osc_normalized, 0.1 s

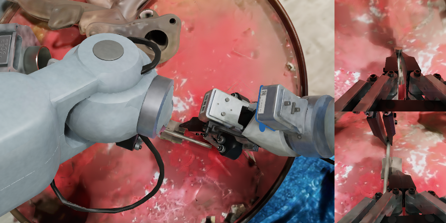R 327 285 22, 16 77 -62, 98 -21 0, 0. L 327 344 34, 15 8 -99, 94 -30 12, 7. Camera 145 201 701, 29 16 -94, 4 -99 -15

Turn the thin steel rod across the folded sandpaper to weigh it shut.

[0.000, 0.000, 0.000, 0.000, 0.000, 0.000, 1.00, 0.016, -0.005, 0.007, 0.006, -0.012, -0.056, 1.00]
